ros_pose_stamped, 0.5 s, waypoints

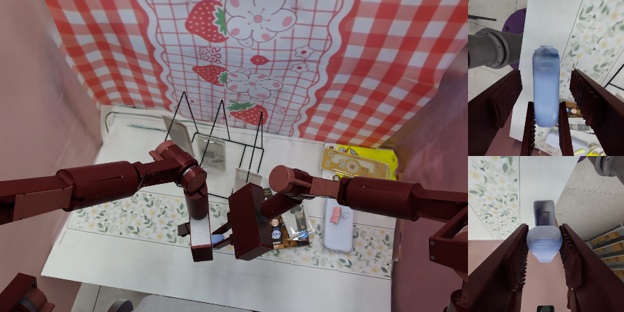R 262 22 224, -31 62 -72, -95 -25 19, 26. L 252 61 231, -19 -1 -98, 95 26 -19, 47. Camera 85 -44 1146, 41 6 -91, 14 -99 0
right_pose: {position: {x: 0.2624, y: 0.0220, z: 0.2238}, orientation: {x: -0.715, y: 0.592, z: 0.342, w: 0.147}}
right_gripper: {position: 0.0256}
left_pose: {position: {x: 0.2524, y: 0.0607, z: 0.2305}, orientation: {x: -0.605, y: -0.790, z: 0.063, w: 0.072}}
left_gripper: {position: 0.0470}

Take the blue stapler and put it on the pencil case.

right_pose: {position: {x: 0.2623, y: 0.0218, z: 0.2239}, orientation: {x: -0.714, y: 0.593, z: 0.342, w: 0.147}}
right_gripper: {position: 0.0188}
left_pose: {position: {x: 0.2564, y: 0.0607, z: 0.2498}, orientation: {x: -0.606, y: -0.790, z: 0.063, w: 0.071}}
left_gripper: {position: 0.0499}
